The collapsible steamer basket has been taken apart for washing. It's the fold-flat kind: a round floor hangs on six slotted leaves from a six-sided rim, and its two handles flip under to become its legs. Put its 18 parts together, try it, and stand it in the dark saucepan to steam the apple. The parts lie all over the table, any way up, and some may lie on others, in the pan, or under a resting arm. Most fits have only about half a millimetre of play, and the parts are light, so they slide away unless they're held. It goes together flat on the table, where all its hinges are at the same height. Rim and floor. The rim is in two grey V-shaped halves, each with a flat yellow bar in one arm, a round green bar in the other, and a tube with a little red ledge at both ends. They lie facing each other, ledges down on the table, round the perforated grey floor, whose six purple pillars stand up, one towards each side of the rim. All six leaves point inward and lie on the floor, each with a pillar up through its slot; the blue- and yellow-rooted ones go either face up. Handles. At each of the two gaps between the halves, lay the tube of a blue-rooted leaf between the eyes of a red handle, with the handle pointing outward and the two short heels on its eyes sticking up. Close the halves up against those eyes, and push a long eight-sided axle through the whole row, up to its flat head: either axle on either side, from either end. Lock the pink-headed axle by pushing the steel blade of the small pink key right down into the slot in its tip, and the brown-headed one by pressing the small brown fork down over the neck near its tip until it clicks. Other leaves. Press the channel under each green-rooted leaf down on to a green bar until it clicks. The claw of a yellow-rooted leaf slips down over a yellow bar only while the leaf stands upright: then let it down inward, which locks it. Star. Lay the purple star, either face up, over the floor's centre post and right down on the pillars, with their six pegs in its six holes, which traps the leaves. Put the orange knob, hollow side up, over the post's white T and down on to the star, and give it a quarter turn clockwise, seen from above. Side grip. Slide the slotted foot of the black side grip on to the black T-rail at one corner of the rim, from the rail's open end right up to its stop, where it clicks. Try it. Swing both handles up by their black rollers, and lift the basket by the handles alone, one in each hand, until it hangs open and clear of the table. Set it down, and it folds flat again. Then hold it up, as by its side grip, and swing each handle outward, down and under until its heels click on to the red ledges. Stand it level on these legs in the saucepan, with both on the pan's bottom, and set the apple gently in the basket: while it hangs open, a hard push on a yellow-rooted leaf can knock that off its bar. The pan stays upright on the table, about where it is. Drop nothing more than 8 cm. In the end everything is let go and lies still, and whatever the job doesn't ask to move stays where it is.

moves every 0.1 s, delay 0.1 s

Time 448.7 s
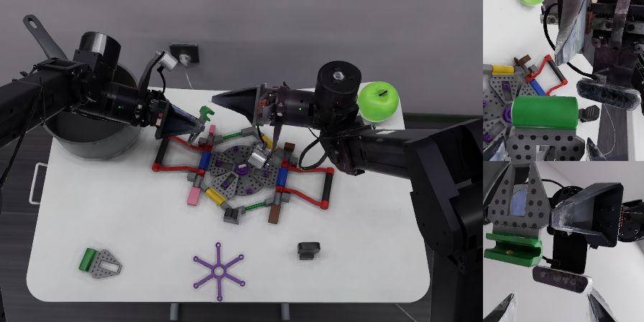C565 R492660354403508521482418446048 L485674348590542493530426440052

R520503512481515495500 L510521508487492519490
R522504510481515495500 L509520508488491519490
R523506507481514495500 L508521507488490519490
R524507504481514494500 L506520506489489519490
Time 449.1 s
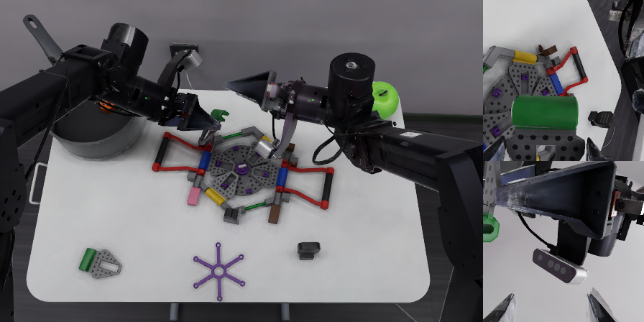C565 R500659357408520535468410469048 L490680351580559493550426455052

R524509502481515494500 L506520506490489520490
R526510499482515494500 L505519506491488520490
R527511497482515494500 L504519505491488520490
R529512494482515494500 L503518505492487519490
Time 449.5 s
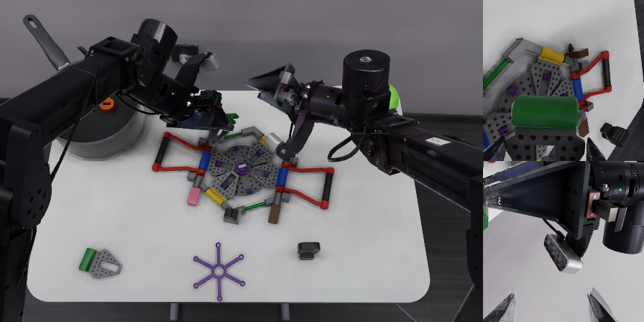C565 R508661357418535544458410494048 L494687353567574494570435470052

R529512492482515494500 L502517504494486520490
R530513488482515493500 L501516504495485520490
R530513486482515493500 L501515504496485520490
R532515482482515493500 L499515504498485519490
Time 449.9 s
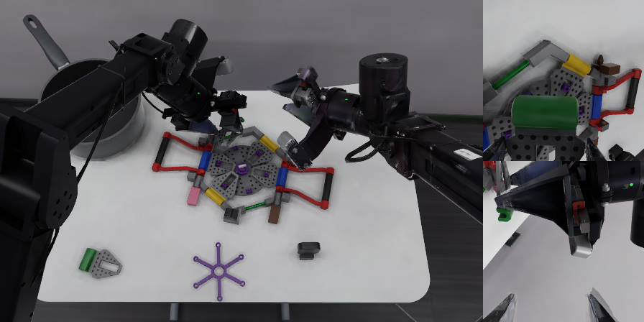C565 R519663353430551550452415520048 L497692354550587497585450485052

R533515480482515492500 L498514504499484520490
R533515477482515492500 L498511504500484519490
R532514474482515492500 L498510503501484519490
R522512482488510495500 L495507502501489513490
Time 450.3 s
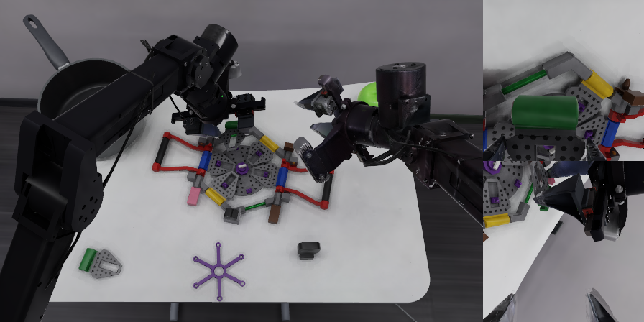C565 R531667346445568549450426545048 L499697355531595502595469500052

R521511481488510494500 L494506503503489513490
R525511476487511493500 L495505504505487515490
R522509479489509494500 L494504504505489513490
R522510477489509494500 L496504501504489512490
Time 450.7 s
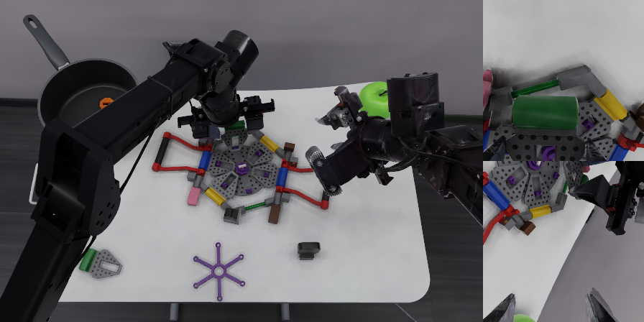C565 R538669339456577546450436559048 L499699355518598508598482510052

R525510473487511493500 L495503504506487513490
R523509475488510494500 L493503504506488513490
R523510473488510493500 L495504502507489512490
R524510469488510493500 L494505503508488512490
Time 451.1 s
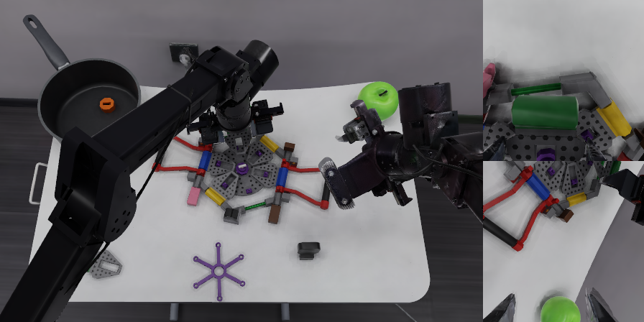C565 R546671331467585541453448571048 L500700356506599514597492521052

R523508470489509493500 L494505504508489512490
R523508469488509493500 L494506503506493508490
R523508467488509492500 L492508503504496505490
R522508467488509492500 L492507505503497504490
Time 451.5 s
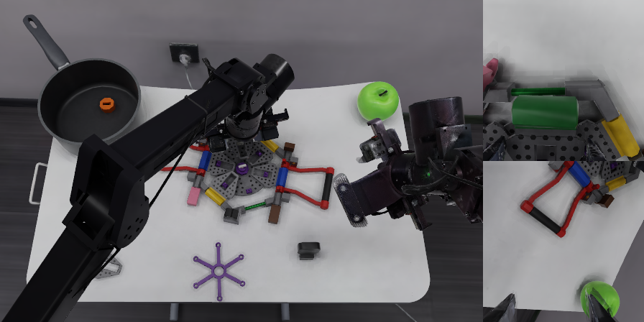C565 R554672321479592534458461582048 L500705355496598517596499528052

R515506478492506495500 L494500507504497503490
R512506481493505496500 L493499506503498503490
R511506481493505496500 L493499505503498503490
R512506480493505496500 L493499504503498504490
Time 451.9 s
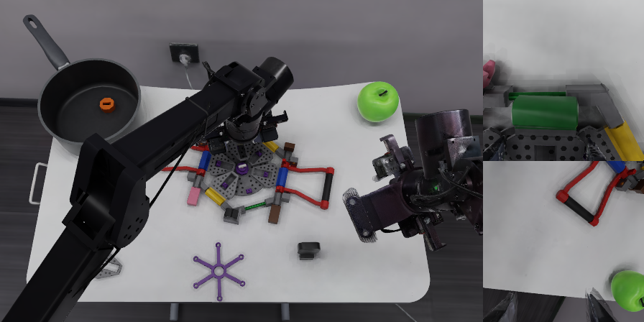C565 R559673314487595528461469587048 L500705355497598518596498528052

R511505483494504496500 L493499504503498504490
R509505486495503496500 L493499504503498504490
R507505488495503497500 L493499504503498503490
R507505488495503498500 L493499504503498503490
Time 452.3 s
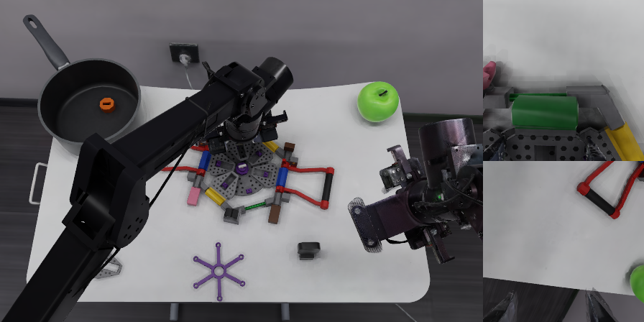C565 R561674310491596525464474589048 L500705356497598519596498529052

R507504488495502498500 L494498504502498503490
R507504488495502497500 L493498504502498503490
R506504489496502497500 L493499503502498504490
R504504491497502498500 L493499503502498504490
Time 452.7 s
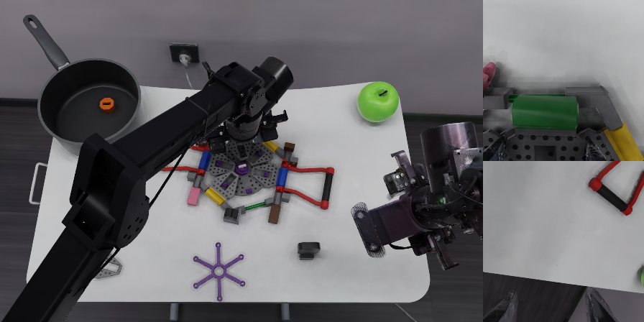C565 R563674308494597522465477591048 L500705356497598519596498529052

R502503494497501499500 L493499503502498503490
R502503495 L493499503502498503490
R502502495 L493499503502499503490
R502502496 L493499503502499503490
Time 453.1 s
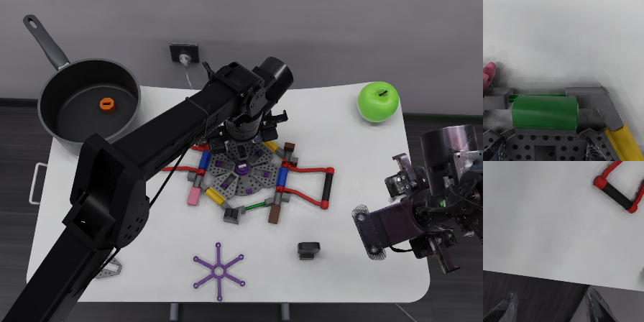C565 R563674307494597522466477591048 L500705356497598519596498529052

R502502496 L493498503502498503490
R502502496 L493498503502498503490
R502502496 L493499503502498503490
R502502496 L493499503502498503490
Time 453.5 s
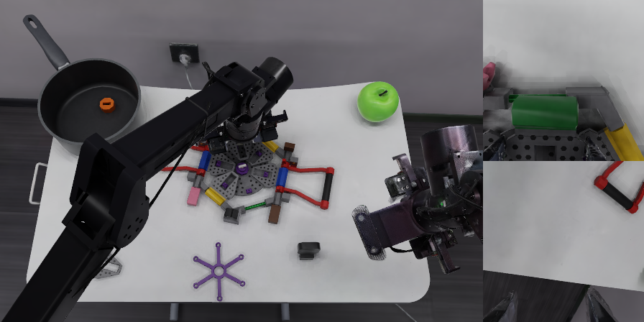C565 R563674307494598522466478591048 L500705356497598519596498529052

R501502497 L493498503502499503490
L493498503502499503490
L493499503502498504490
L493499503502498504490
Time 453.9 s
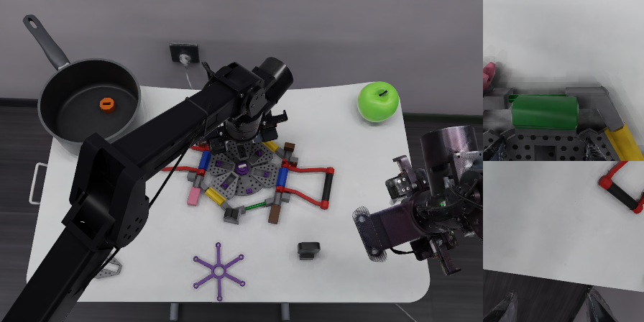C565 R564675306495598520466479592048 L500705356497598519596498529052

L493498503502498503490
L493498503502498503490
L493499503502499503490
L493499503502498503490
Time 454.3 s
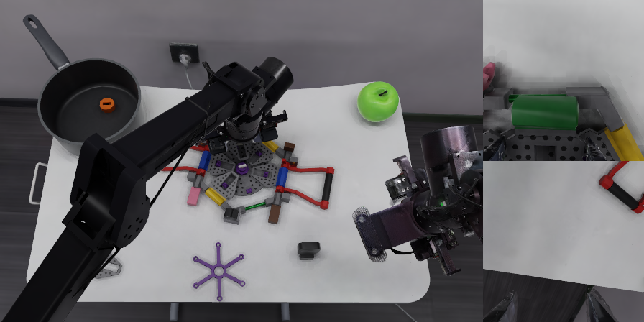C565 R564675306495598520466479592048 L500705356497598519596498529052

L493498503502498503490
L493498503502498503490
L493499503502499504490
L493499503502499504490
L493498503502498503490
L493498503502498503490
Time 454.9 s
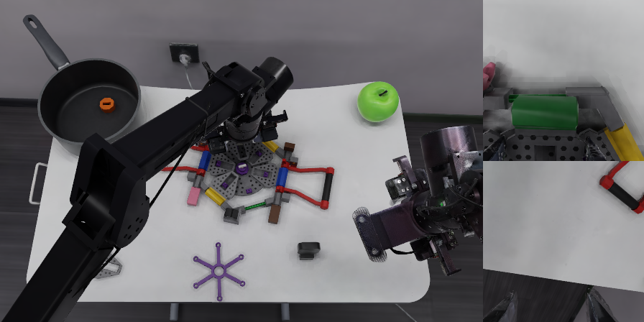C565 R564675306495598520466479592048 L500705356497598519596498529052

L493499503502498503490
L493499503502498503490
L491499504502497504490
L489499504501496505490
L489499504501497505490
L490499503502498504490
L491499503502498504490
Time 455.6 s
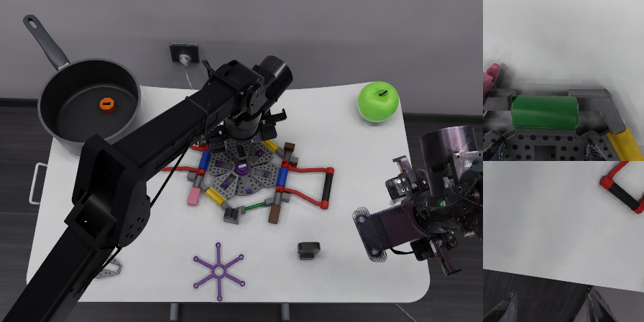C565 R564675306495598520466479592048 L500705356496598518595498530052

L491499503502498504490
L491499503502498504490
L492499503502498504490
L492499503502498504490
L492499503502498504490
L492499503502498504490
L492499503502498504490
L492499503502498504490
L492499503502498504490
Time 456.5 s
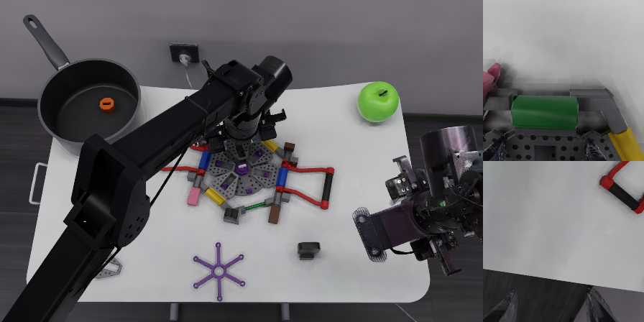C565 R564675306495598520466479592048 L499705356495598518595499531052

L494499503502499503490
L496499503
L498499501
hold
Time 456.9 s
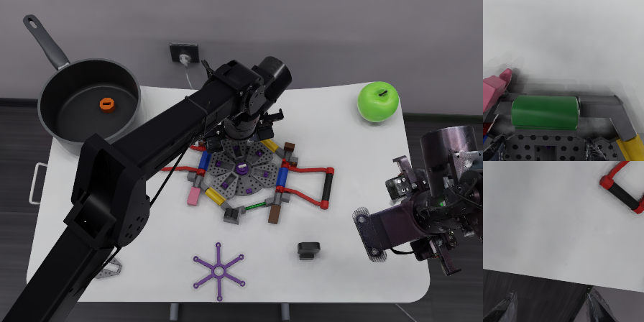C565 R564675306495598520466479592048 L497705356492598519595501531052

L499499501
L499499501
L499499501
L499499501
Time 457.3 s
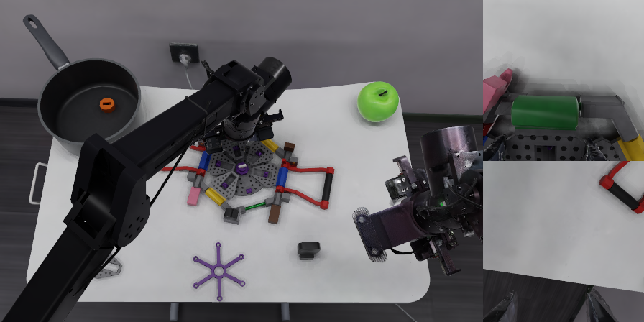C565 R564675306495598520466479592048 L497705356492598519595501531052

L499499501
hold
hold
hold
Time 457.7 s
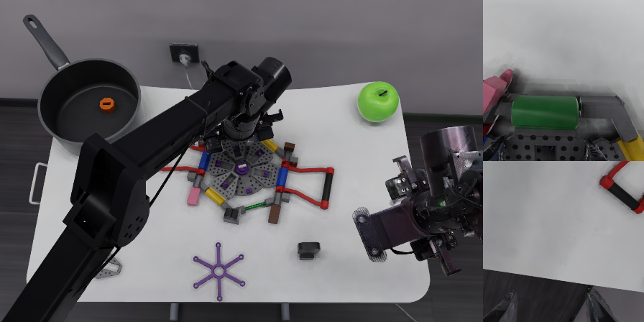C565 R564675306495598520466479592048 L497705356492598520595501531052

L501499501
L502499500499500499490
L502499500
L502502498
L502504498
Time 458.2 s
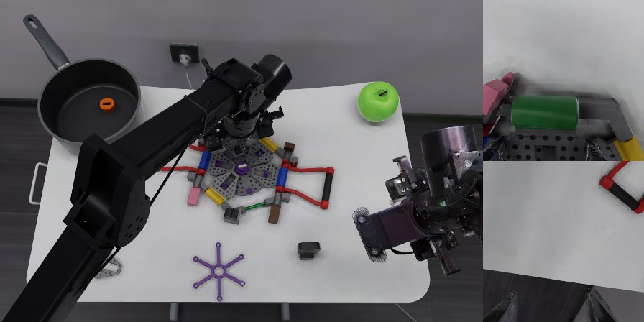C565 R564675306495598520466479592048 L497704357492598520595501532052

L502505498
L502507498
L502509498
L502509498
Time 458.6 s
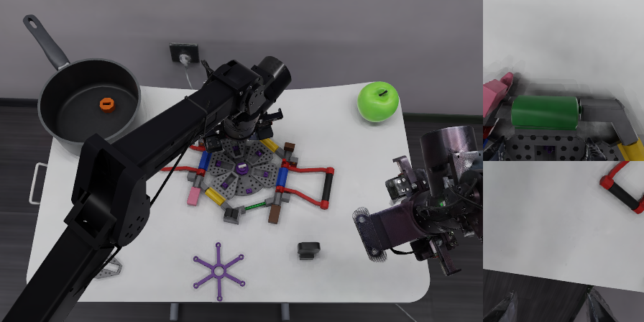C565 R564675306495598520466479592048 L497705357492598520595501532052

L502512497
L502514496497500499490
L502516495496500499490
L501518494496500499490
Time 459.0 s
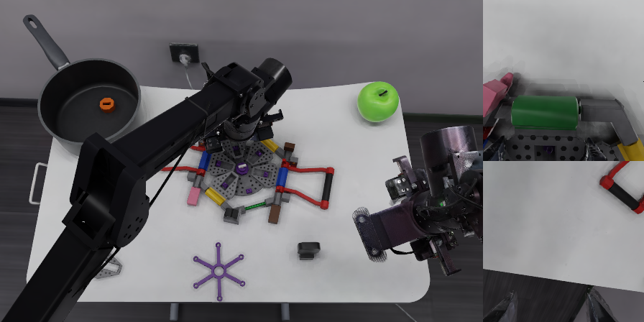C565 R564675306495598520466479592048 L498707357493598520595501531052

L498515494496500501490
L500508497
L500507497
L499507497
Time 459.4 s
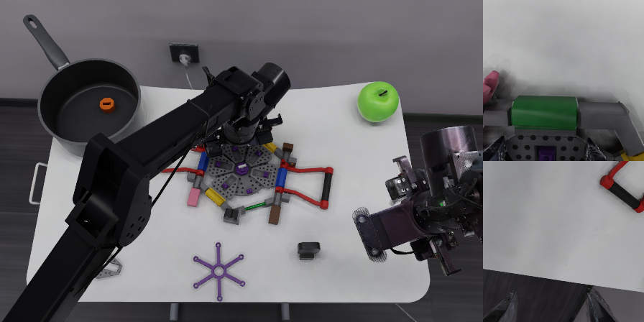C565 R564675306495598520466479592048 L497709356492598518595502531052

L500507497
L500507497
L499508497
L499508497
L500507497
L500503499499500500490
L499499501500500500490
L499499500500500500514
L499500500500500500505
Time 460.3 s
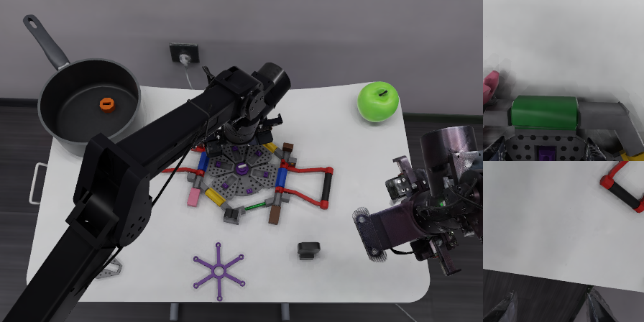C565 R564675306495598520466479592048 L497709356492598518595502531052

hold
hold
L501498500
L501498500
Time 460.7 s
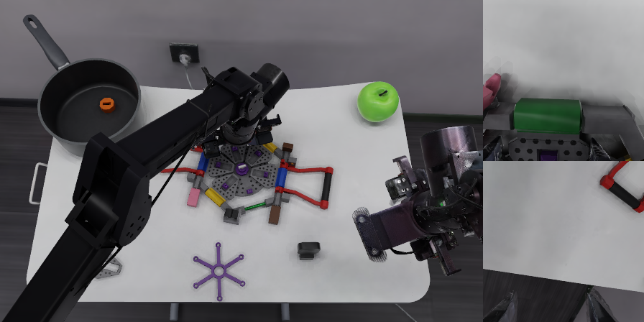C565 R564675306495598520466479592048 L497710356491598518595502532056

L501498500
L501498500
L501498500
L501498500
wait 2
L501492499
L501486499
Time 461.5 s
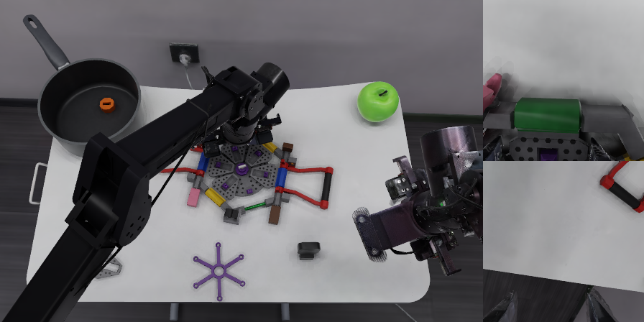C565 R564675306495598520466479592048 L497709356491598518595502532056

L492478497499496499500
L483472495499492498500
L471470491498486496516
L463471487498481495516
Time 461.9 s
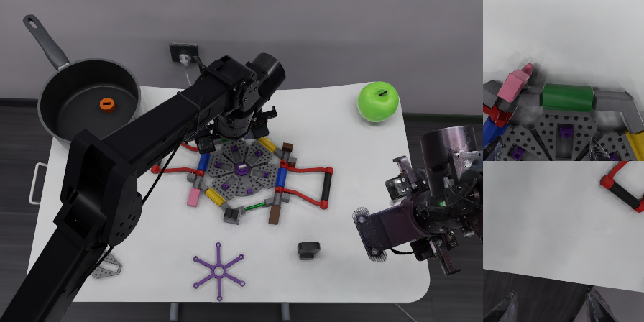C565 R564675306495598520466479592048 L491699354491598516592502539062

L464477485498482495509
L469483485498484495500
L476489483498486496500
L475491481498487496500
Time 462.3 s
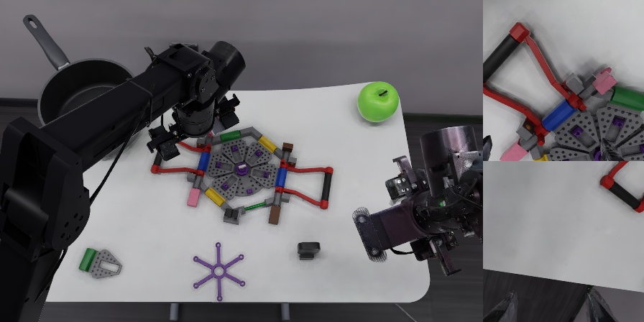C565 R564675306495598520466479592048 L477691347492599511581500558071

L474492479499487496500
L474493479499487496500
L475496478499487496500
L476499475498487497500
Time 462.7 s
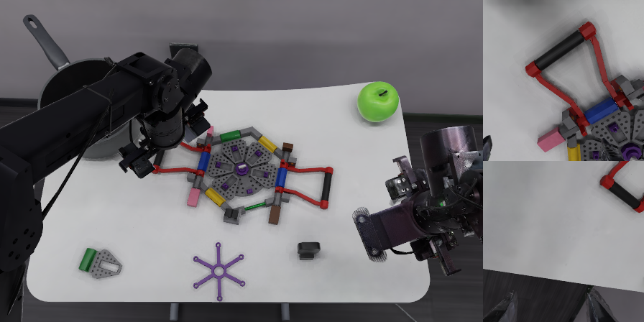C565 R564675306495598520466479592048 L466688338494599509571498571071

L477499474498487497500
L477501473498487497500
L478503473498488497500
L478505473498488497500
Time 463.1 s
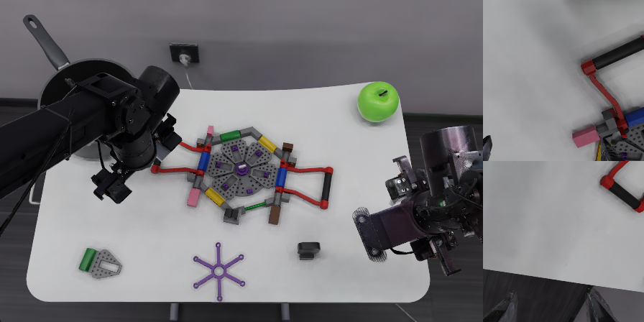C565 R564675306495598520466479592048 L456688327495600506559499581071

L480506472499488497500
L480508471499488497500
L481508471498489497500
L483510470498489497500
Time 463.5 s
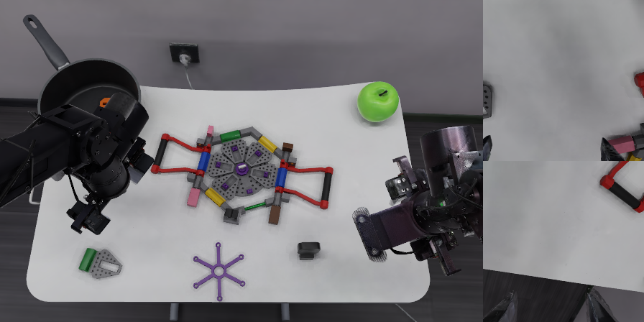C565 R564675306495598520466479592048 L447689316496600504547498588071

L483512470498489497500
L485512472498490497500
L491508482499493498500
L495508485499494498500
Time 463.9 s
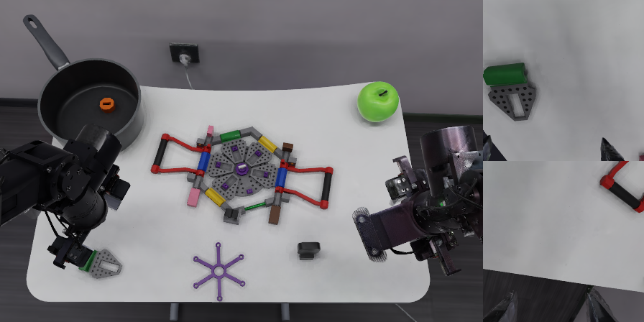C565 R564675306495598520466479592048 L441693305498600502536499593071

L495510486499495498500
L494510485498495499500
L496508488499496499500
L497507490499497499500
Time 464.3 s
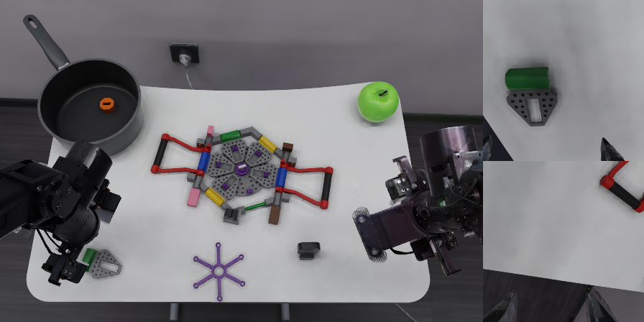C565 R564675306495598520466479592048 L439695300499600502531499595071

L498506492499497498500
L498506492499497499500
L498506492499498499500
L498506492498498499500
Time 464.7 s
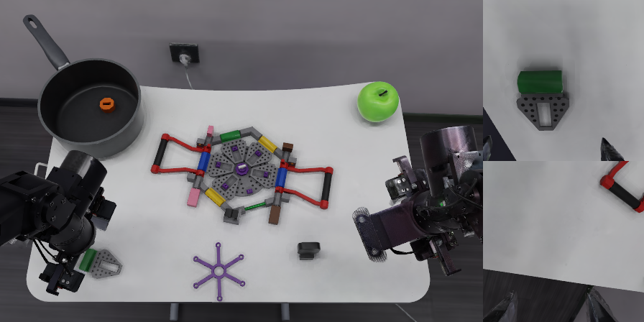C565 R564675306495598520466479592048 L438697298500600502528499596071

L498505493498498499500
L500503495
L501502496
L501502497
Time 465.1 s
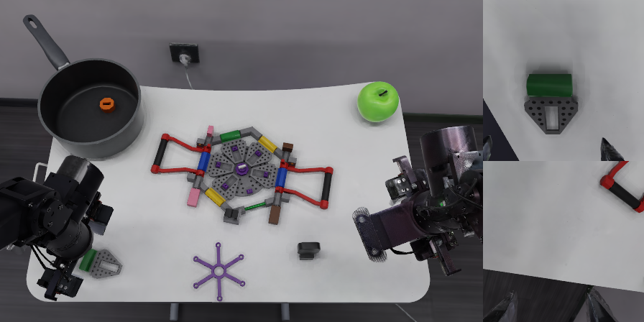C565 R564675306495598520466479592048 L437697297500600501527499596071

L501503497
L501503497
L501502497
L501502497
L501502497
L501502497
L501502497
L500502498
L500502498
